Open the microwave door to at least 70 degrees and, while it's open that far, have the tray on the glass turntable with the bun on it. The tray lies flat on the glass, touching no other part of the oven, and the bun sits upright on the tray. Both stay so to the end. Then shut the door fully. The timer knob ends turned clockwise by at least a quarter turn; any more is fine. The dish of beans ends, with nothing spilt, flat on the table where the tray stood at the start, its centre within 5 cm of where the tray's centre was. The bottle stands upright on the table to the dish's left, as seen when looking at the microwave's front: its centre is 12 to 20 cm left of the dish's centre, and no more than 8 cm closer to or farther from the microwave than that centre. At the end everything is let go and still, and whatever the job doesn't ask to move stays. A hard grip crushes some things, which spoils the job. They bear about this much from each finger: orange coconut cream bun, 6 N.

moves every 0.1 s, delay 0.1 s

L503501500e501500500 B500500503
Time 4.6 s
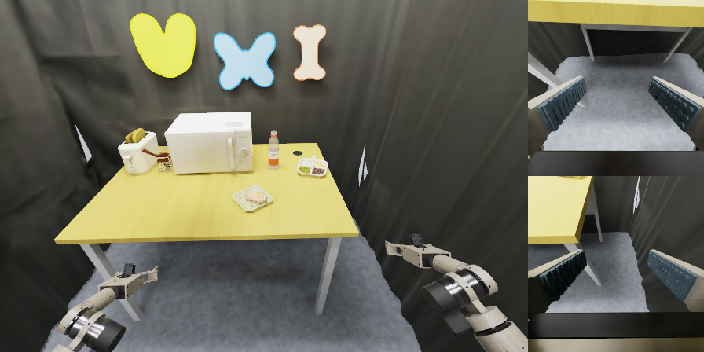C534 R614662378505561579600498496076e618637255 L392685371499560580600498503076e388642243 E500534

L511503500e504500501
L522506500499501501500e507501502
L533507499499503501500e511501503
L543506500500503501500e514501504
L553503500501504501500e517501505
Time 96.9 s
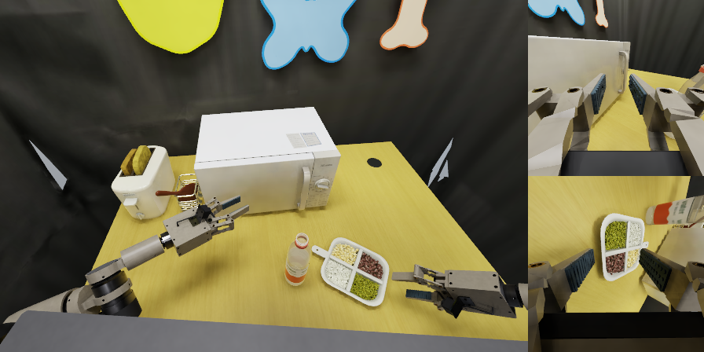C546 R580649299440572535438431537059e615535299 L483618341580511559560500420032e366630264 E503545

done
